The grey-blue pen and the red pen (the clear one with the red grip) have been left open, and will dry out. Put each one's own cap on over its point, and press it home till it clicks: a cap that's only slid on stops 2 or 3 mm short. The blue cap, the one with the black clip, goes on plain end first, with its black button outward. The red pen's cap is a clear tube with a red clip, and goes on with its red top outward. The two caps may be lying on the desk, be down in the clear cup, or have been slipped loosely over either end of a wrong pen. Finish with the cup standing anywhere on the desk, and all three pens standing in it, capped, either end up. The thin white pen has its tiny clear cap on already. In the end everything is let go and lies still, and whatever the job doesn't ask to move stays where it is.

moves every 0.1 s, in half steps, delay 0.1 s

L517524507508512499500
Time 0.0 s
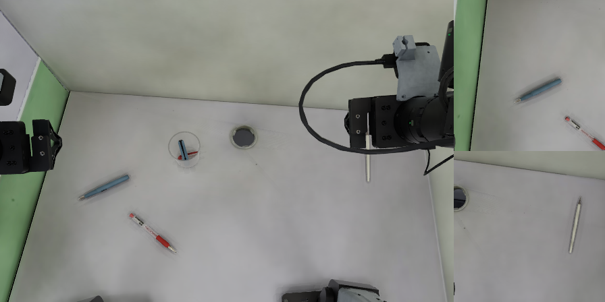C568 R564615312497588547600498509098 L427616300497589546600501505098

L536546516516524501500
L536542516518524499500
L544530527529532499500
L548526540537536498500
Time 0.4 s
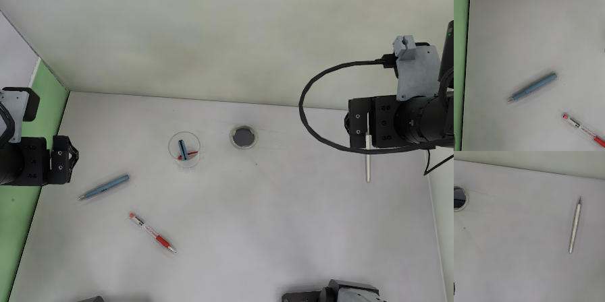C568 R564615312497588547600498509098 L431625299501589546600500499098

L543522533531532499500
L549524538533536497500
L552524543537538496500
L545522534531534495500
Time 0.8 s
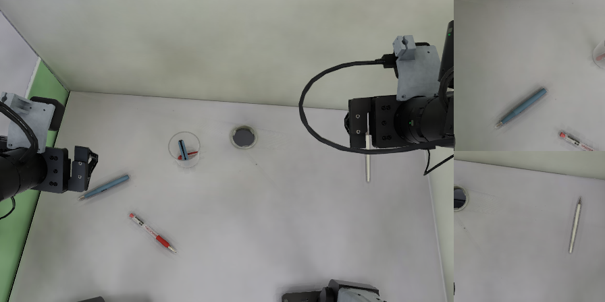C568 R564615312497588547600498509098 L437633302509584554599499484098

L551524535533536493500
L554522541538538492500
L549518534533534493500
L553520535534536491500
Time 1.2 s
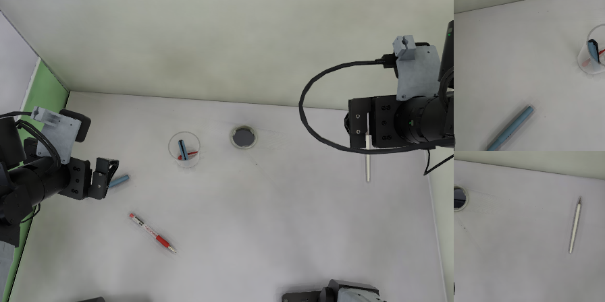C568 R564615312497588547600498509098 L443643305521578559595498470098

L556518539538540490500
L550514532532534491500
L554518531532538489500
L559520538537540486500
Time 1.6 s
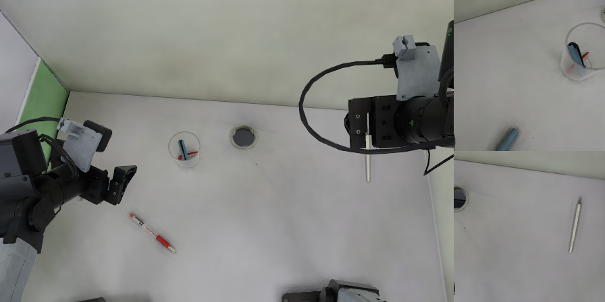C568 R564615312497588547600498509098 L449651308533571563590497457098

L552520531530536489500
L556528529529538486500
L559520534535540483500
L552516529531536485500
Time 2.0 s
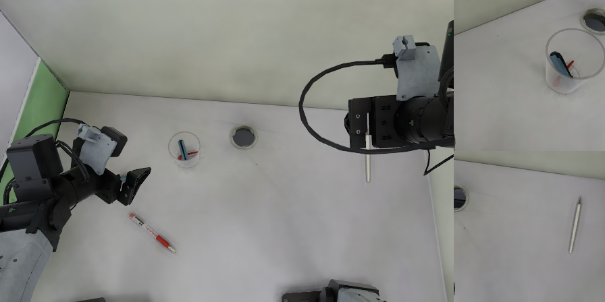C568 R564615312497588547600498509098 L455659311546563563583496444098

L555520525529536484500
L552508529533536485500
L553512525531536485500
L540502515524528488500
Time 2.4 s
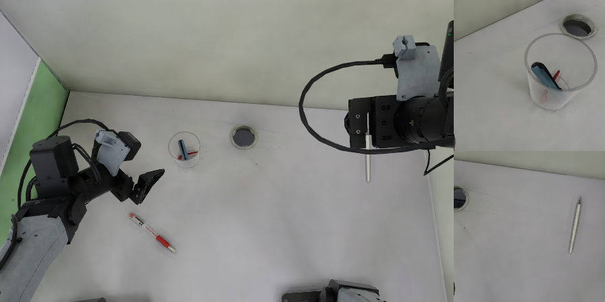C568 R564615312497588547600498509098 L462666314559555560574495432098

L536494514524524488500
L532492513524522490500
L533502509518522489500
L530506505514520490500
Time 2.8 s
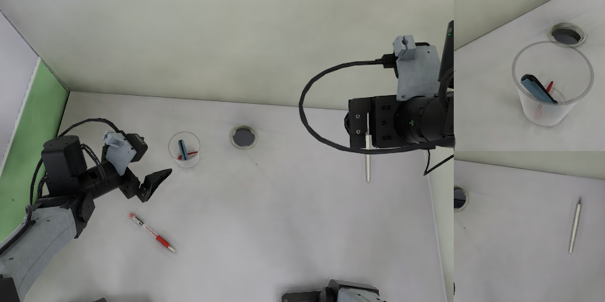C568 R564615312497588547600498509098 L466669317566548558567496426098

L528500504516520490500
L526498502513518492500
L526500500513518492500
L527502498511518492500
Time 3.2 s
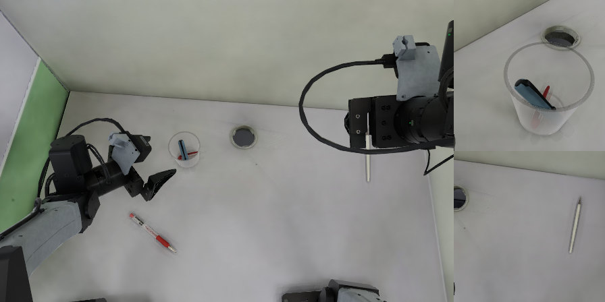C568 R564615312497588547600498509098 L468671318570544556563497423098

L523502498509516493500
L519498495509512493500
L515492494507510495500
L513492494507510495500
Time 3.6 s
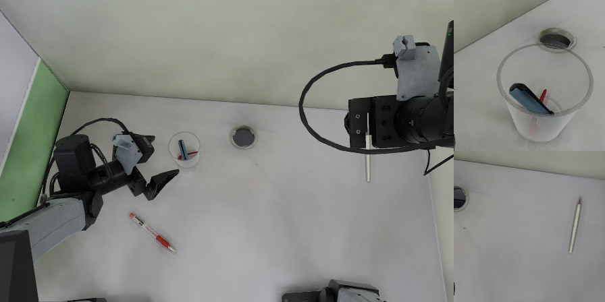C568 R564615312497588547600498509098 L469673319573541554560498420098

L513494494505508497500
L511494494505508497500
L509496495503506496500
L507498495
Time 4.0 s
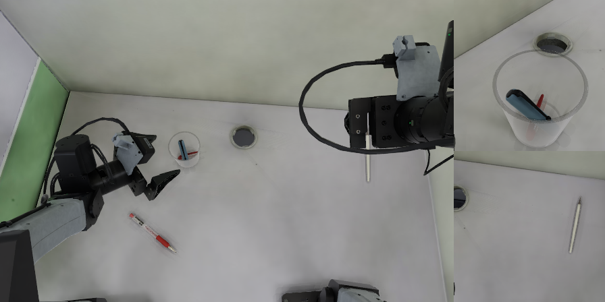C568 R564615312497588547600498509098 L470672318575539554559499419098

L505500497
hold
hold
hold
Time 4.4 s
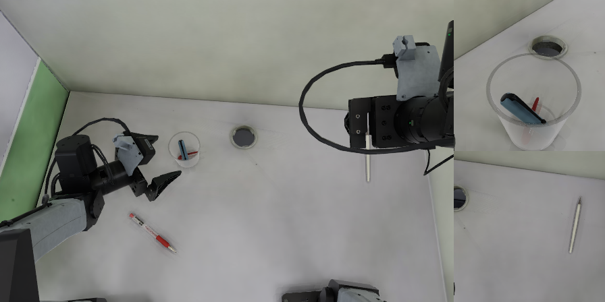C568 R564615312497588547600498509098 L471672318576538553557499418098

hold
L513514508506500491500
L527524519513500480500
L526520516513500480500
L526502526520498479500
L522476538530496478500
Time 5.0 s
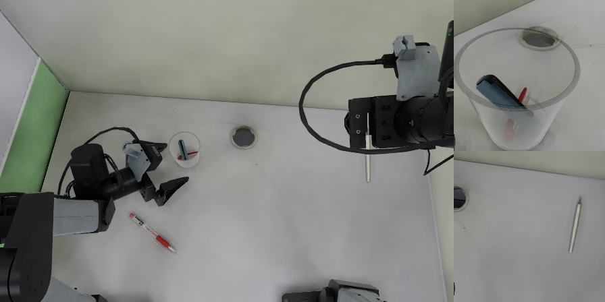C568 R564615312497588547600498509098 L475680317579534551556493418098

L522478538527496480500
L520482529521496485500
L516474529520496491500
L514476529515496494500
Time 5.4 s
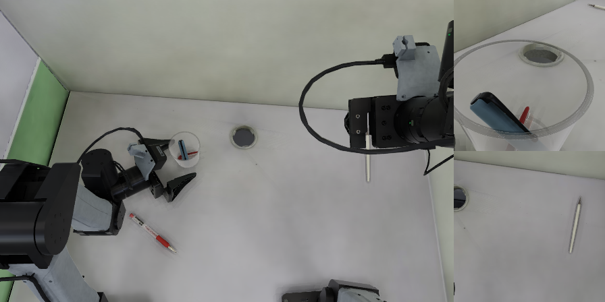C568 R564615312497588547600498509098 L479681320582523553555495417098

L506482527511494498500
L503488529506492499500
L501494529506492501500
L505500529504492501500
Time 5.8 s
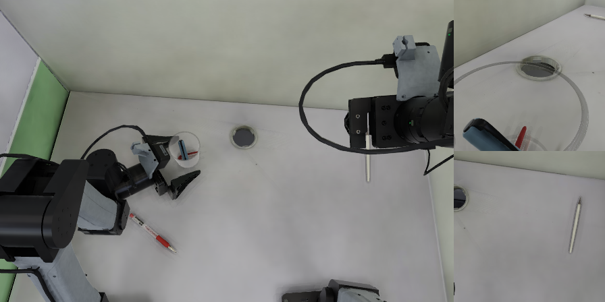C568 R564615312497588547600498509098 L482679321583519553554498416098

L503502529502492500500
L500498526502492500500
L494496525502490500500
L492494523502490500460
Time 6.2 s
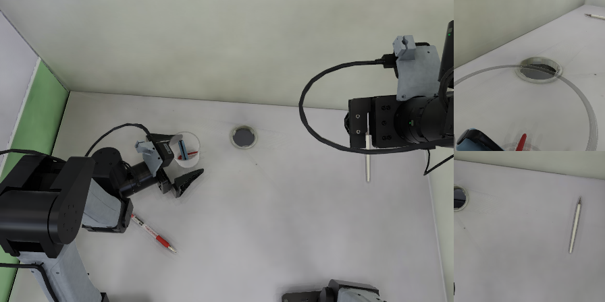C568 R564615312497588547600498509098 L483680323583519553554498416098

L493496521502492500460
L495496519502492500477
L495498519502492500491
L495498515502494500491
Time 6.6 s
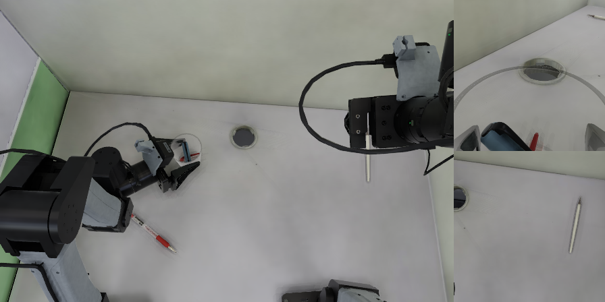C568 R564615312497588547600498509098 L483680324582519554555498417066

L496496512502496500491
L497496506
L498496502
L500496502
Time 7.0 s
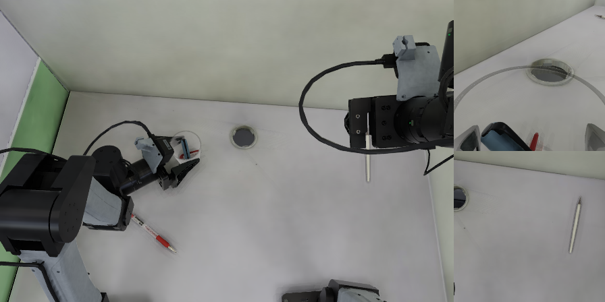C568 R564615312497588547600498509098 L483680325581519556557498418066

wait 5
L498476498
L499456496
L495454491498502514490
L495466483493504529490
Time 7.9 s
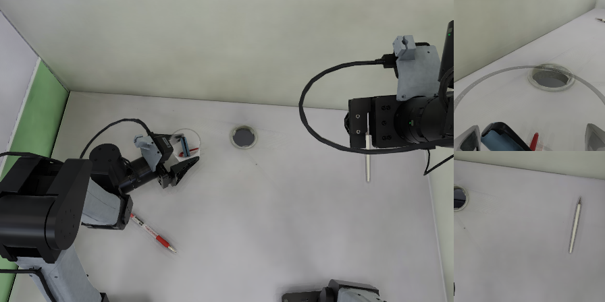C568 R564615312497588547600498509098 L483676326581518556557500418066

L492496474485504542490
L489520470480504551490
L488538464473504556490
L487544457472506558490
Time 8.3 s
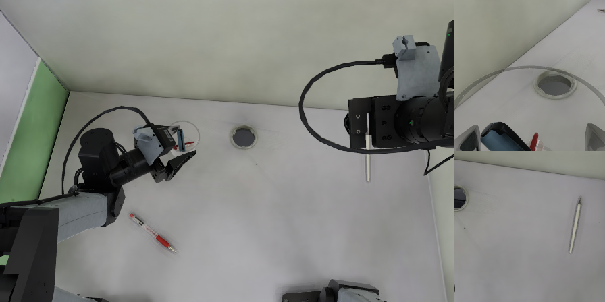C568 R564615312497588547600498509098 L482668325577531556556510418066

L483544455472506558490
L481542452474506561490
L481536452476506561490
L479530454478506561490
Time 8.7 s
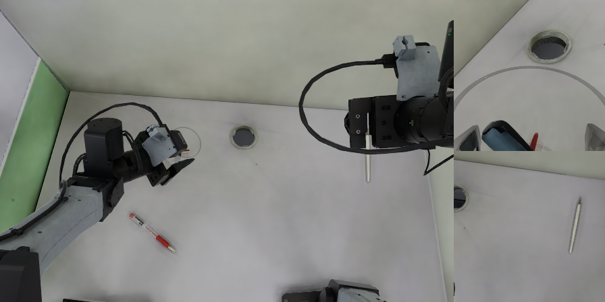C568 R564615312497588547600498509098 L481670322566555550550517415066

L476528458480506560490
L472526459482504560490
L472524459482504560490
L472520459484504560490
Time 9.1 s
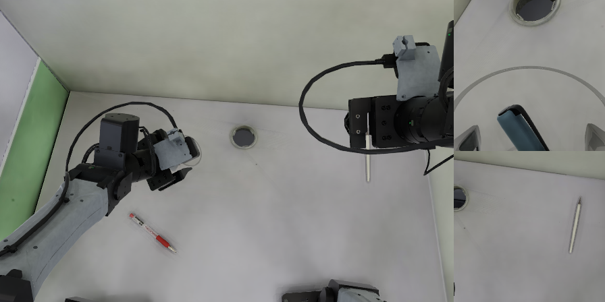C568 R564615312497588547600498509098 L479673317550575544542524412066

L471516463486504561490
L469514465488504561490
L467514466488504561490
L465514468486504561490
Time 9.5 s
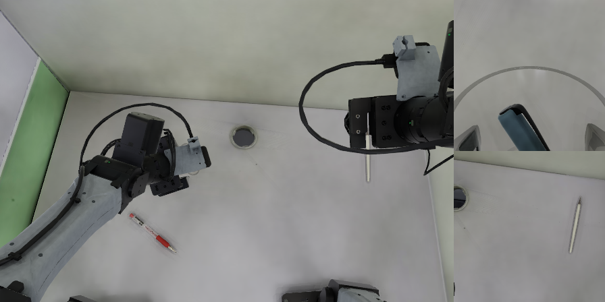C568 R564615312497588547600498509098 L479674314529587539531530410066

L464516470486502563490
L462520470486502563490
L462518470486502565490
L462514470486502565490
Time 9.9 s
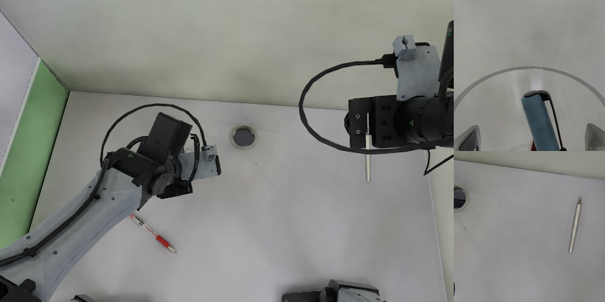C568 R564615312497588547600498509098 L477675311506593536519534408066

L464510474488502565490
L461506476490500563490
L459506477490498565490
L461506480490496565490
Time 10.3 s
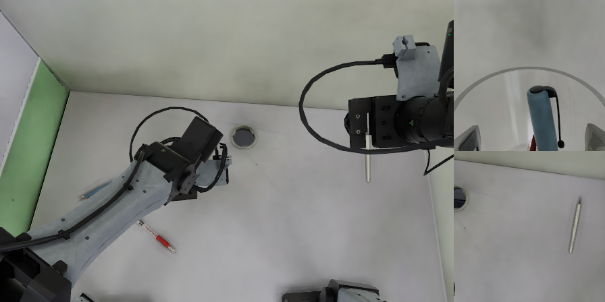C568 R564615312497588547600498509098 L477677310482593533506535407066

L460504482492494565490
L456500481491494567490
L447496479491494567490
L440492480491494569490
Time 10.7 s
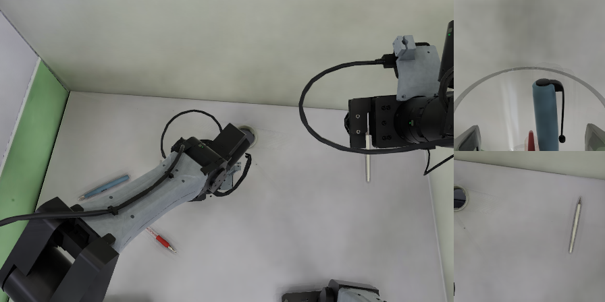C568 R564615312497588547600498509098 L476679310459585531498534406066

L429488478491496569490
L425484478491498571490
L423480477493500558490
L428476480493500543490
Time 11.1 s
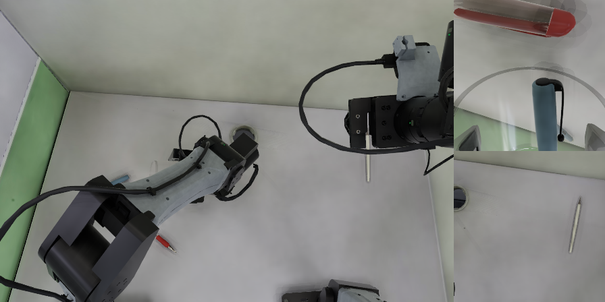C568 R564615312497588547600498509098 L471680309437573528492530405066

L432472483495502532490
L434476479492502525490
L438476480493500521490
L454472486494502515490
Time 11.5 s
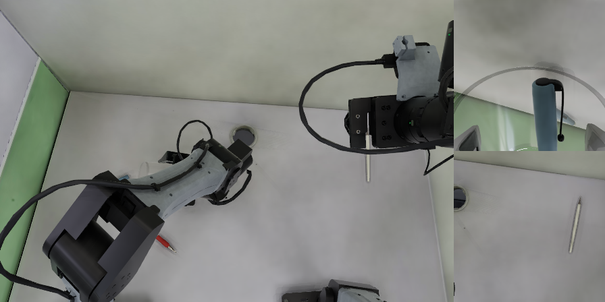C568 R564615312497588547600498509098 L465680308431566528489529405066

L461472488496504514490
L459474487494504515490
L456476485494502515490
L454476486494502515490
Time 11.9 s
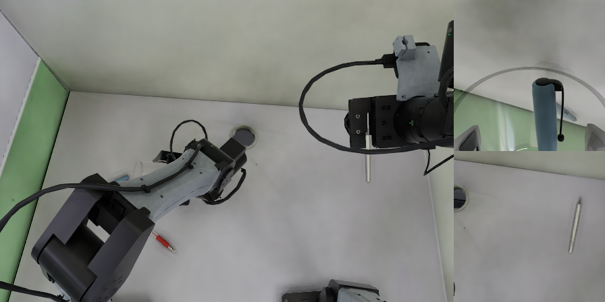C568 R564615312497588547600498509098 L462679308431566529489530405066

L456478485494502515490
L464478484494502515490
L470478485494504515490
L472480485492504513490
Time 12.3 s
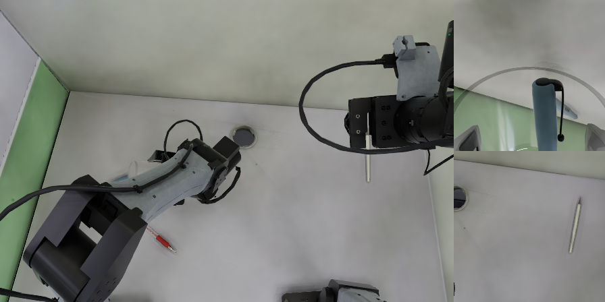C568 R564615312497588547600498509098 L460678308430566528489530405066

L472480485492502513490
L472480485492502513490
L476482486494502513490
L480488485492502511490
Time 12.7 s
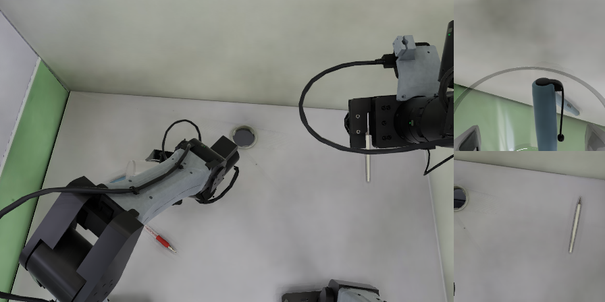C568 R564615312497588547600498509098 L458677308429565529488529405066

L487492490495500507490
L495496495
hold
hold
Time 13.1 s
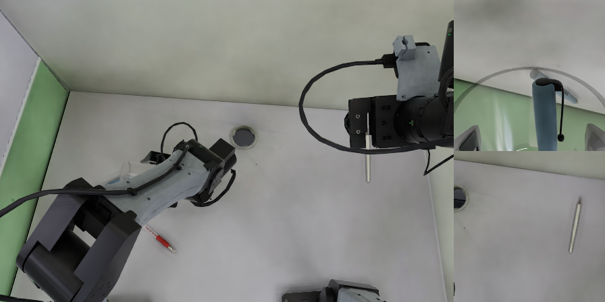C568 R564615312497588547600498509098 L456676306427562527486526404066

hold
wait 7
L525498498501508506490
L548496493500516514490
L556494489498520522490
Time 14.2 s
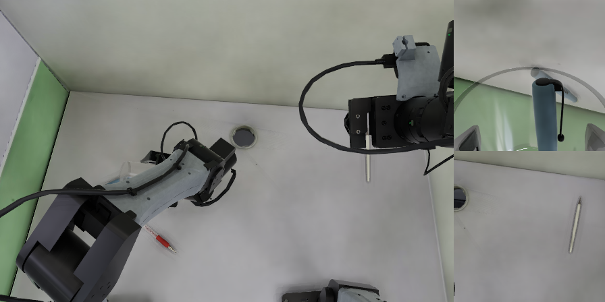C568 R564615312497588547600498509098 L457675306427562528486527405066

L553496484496522528490
L535494485497516532490
L524488488497514532490
L513488492497512530490
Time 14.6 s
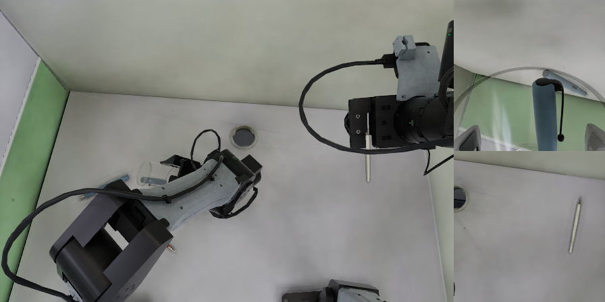C568 R564615312497588547600498509098 L467674305425555537473525407066

L508488491498512526490
L491492492497508520490
L483496495495506515490
L470502495494504509490
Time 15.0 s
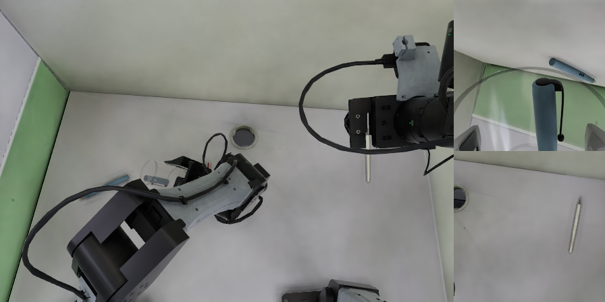C568 R564615312497588547600498509098 L469672305422548540468524409066

L462508494493502507490
L454508497494502501490
L455506503497502493490
L461506504499502492490
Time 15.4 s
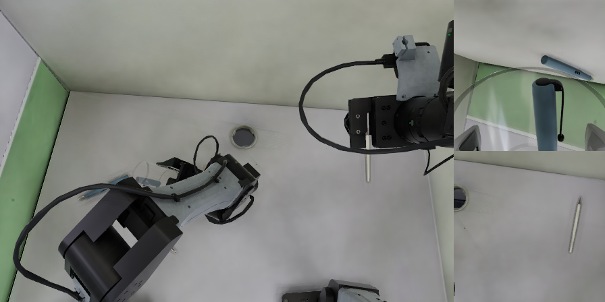C568 R564615312497588547600498509098 L463673305421548538468522408066

L469508505499502492490
L477510504497504493490
L486510502497504495490
L488508500497504495490
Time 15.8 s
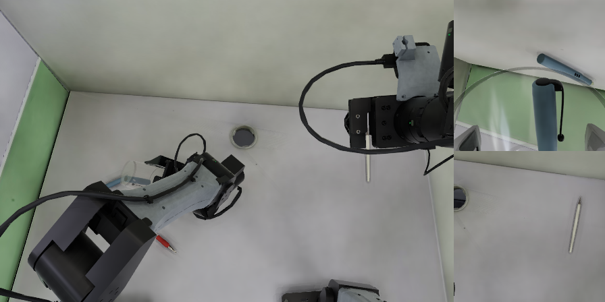C568 R564615312497588547600498509098 L458674305423551538471524407066

L488510500497504495490
L482510497497502495490
L480510497497502495490
L482510497497502495490
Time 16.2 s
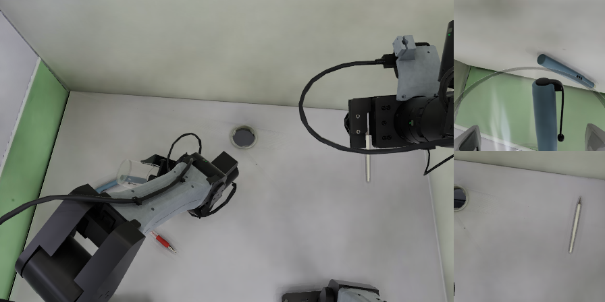C568 R564615312497588547600498509098 L455674306424552538471525408066

L490510496495502495490
L497508495496502497490
L501508494496504497490
L501508494
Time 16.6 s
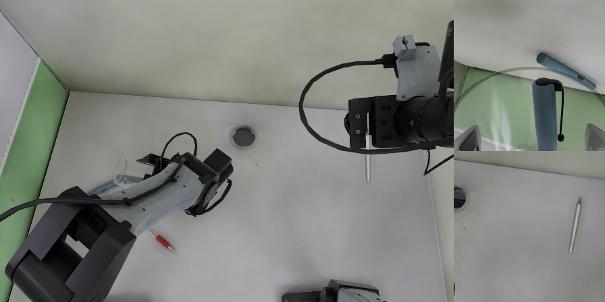C568 R564615312497588547600498509098 L453674306424553538471525408066

L501508494
L499508494
L499508494
L501506494
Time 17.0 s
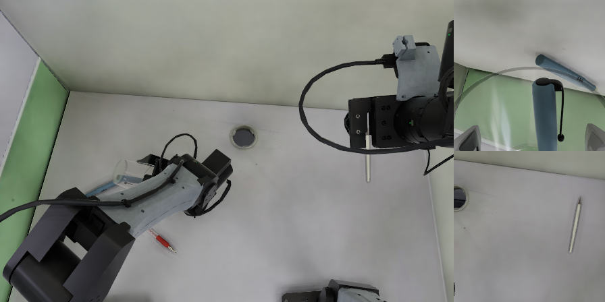C568 R564615312497588547600498509098 L453675306425554538470524408066

L502502498
hold
hold
hold
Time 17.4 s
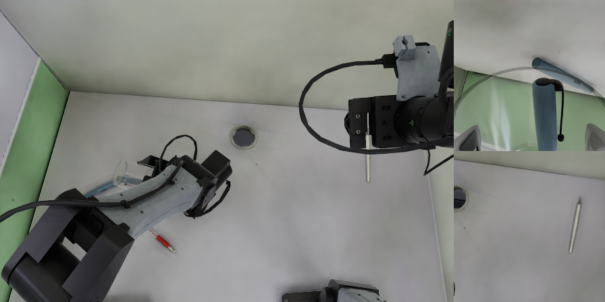C568 R564615312497588547600498509098 L453675306425555538470524408066

L525498496489508508490
L548496493477518517490
L543496495477516517490
L544500493472518522490
L530500487468518525490
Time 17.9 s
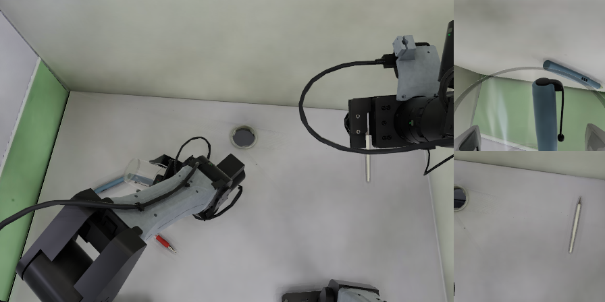C568 R564615312497588547600498509098 L460674306427554541462518409066

L526500488470516526490
L525496486469518531490
L519494485468520537490
L510496487472514534490
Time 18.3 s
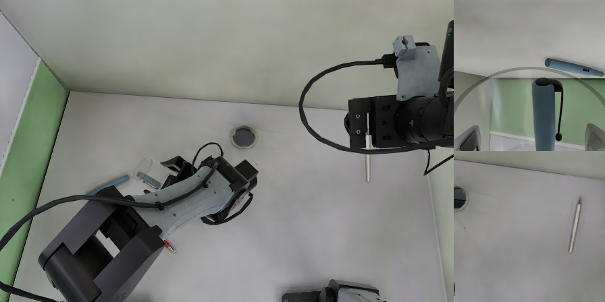C568 R564615312497588547600498509098 L465673305425552541454504411066

L504490488472518538490
L504484490471520544490
L504476490482526550490
L506470489494530552490
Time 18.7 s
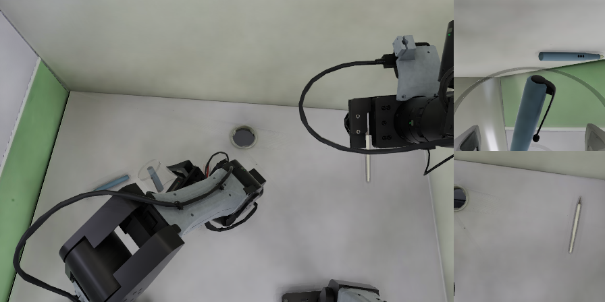C568 R564615312497588547600498509098 L467673303422547541448487416066

L501474492497524542490
L494480497499514530490
L490488500498506522490
L489494502497504518490
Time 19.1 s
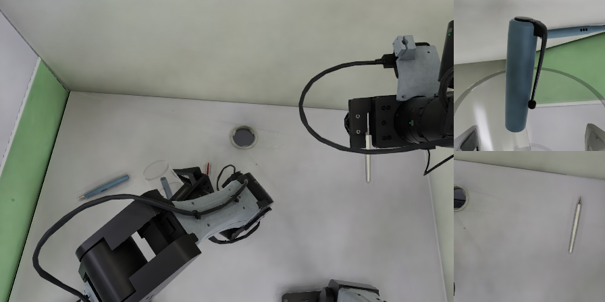C568 R564615312497588547600498509098 L470670302421537550441480422066

L490498500495504517490
L492500501495504515490
L492500501496502514490
L494498499497502508490
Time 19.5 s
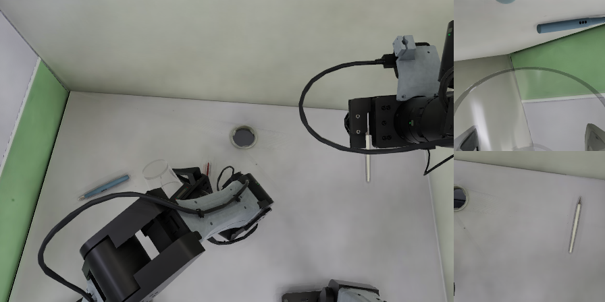C568 R564615312497588547600498509098 L469669302420533550441477423066

L496498499
hold
hold
hold
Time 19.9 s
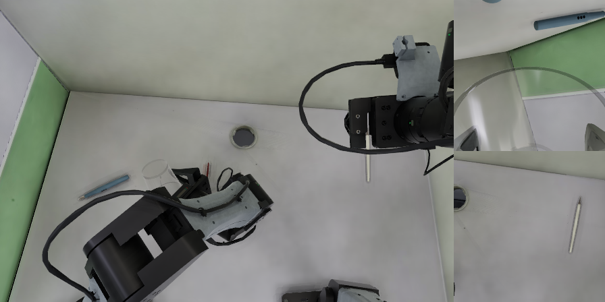C568 R564615312497588547600498509098 L468669302420531551441474423066

hold
L499502506501494484490
L498504514501490468490
L499504520504486452490
L503504521506486440490
L511510522504486436490
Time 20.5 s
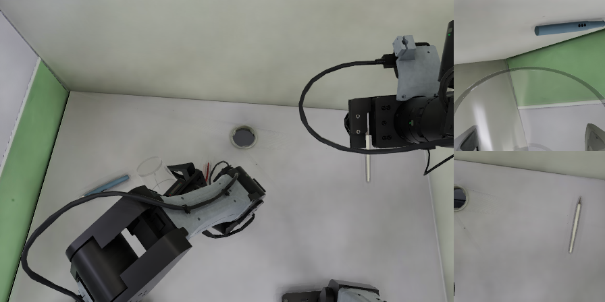C568 R564615312497588547600498509098 L466669303421540547443481420066

L517518523504488436490
L520520526504488436490
L524520528505490434490
L526516530505490432490
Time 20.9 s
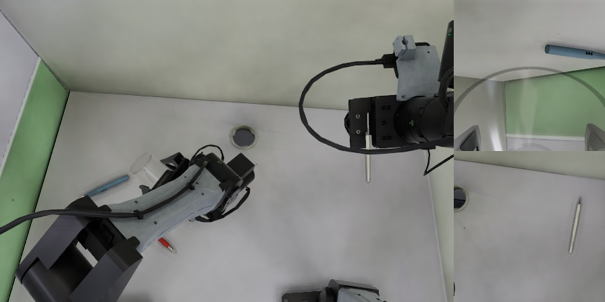C568 R564615312497588547600498509098 L464670306430558541447496415066

L529512533507490430490
L533510536509490431490
L535510536509490429490
L537508536511492429490
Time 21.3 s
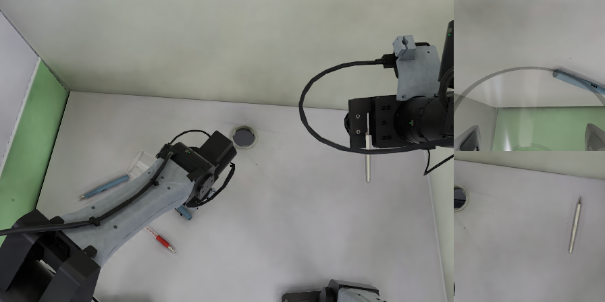C568 R564615312497588547600498509098 L463672308444575536456510411066

L538504539511492429490
L542500543514492427490
L543496545516492428490
L543494547518492428490
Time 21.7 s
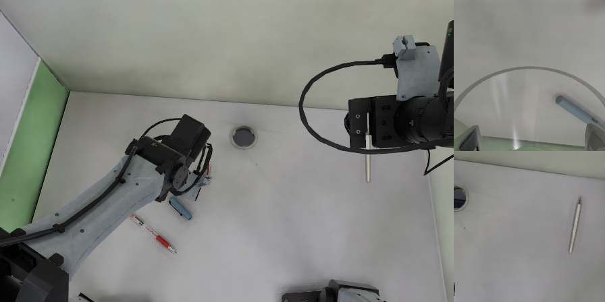C568 R564615312497588547600498509098 L461674310463587531468520407066

L545490550518494428490
L546484552520494426490
L546480554522494427490
L548476554522494427490
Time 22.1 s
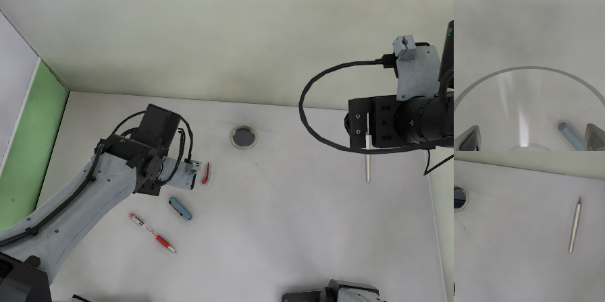C568 R564615312497588547600498509098 L460676313484594530484527405066

L547472558524494427490
L549468561524492425490
L547462560526490425490
L547458562526492425490
